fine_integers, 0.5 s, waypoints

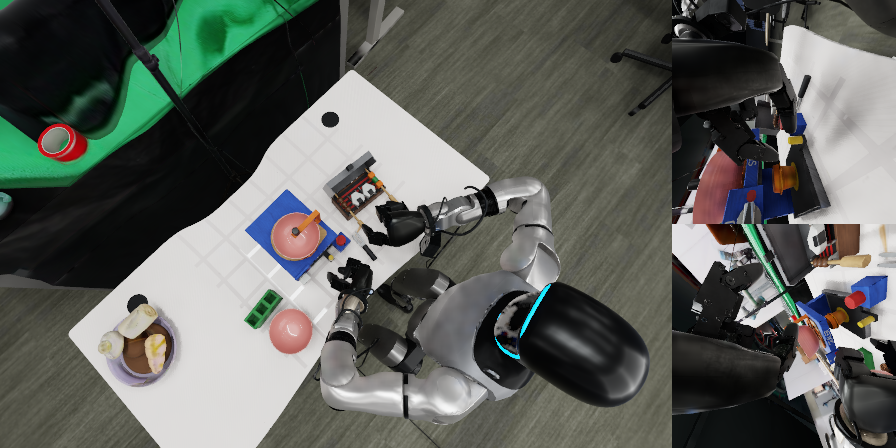R 293 -97 177, 77 -14 -62, 19 98 1, 72, tips -11 43 129, -5 128 127, -44 51 62. L 297 69 72, 87 6 -50, 33 69 65, 32, tips -15 -66 126, -14 -108 125, -52 -48 59. Camera 248 129 950, 15 -19 -97, -80 -61 0
29270,-9660,17705,2151,22348,-920,7233,-1065,4272,12900,-488,12796,12720,-4372,5052,6210,29653,6911,7219,8087,19809,5459,3197,-1520,-6630,12649,-1442,-10768,12511,-5167,-4754,5854

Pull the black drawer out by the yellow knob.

28681,-9372,19091,2526,22140,-755,7959,-1062,4304,12904,-481,12766,12722,-4372,5052,6210,30805,4629,6516,5300,21656,159,3835,-1513,-6687,12640,-1429,-10726,12503,-5167,-4754,5854
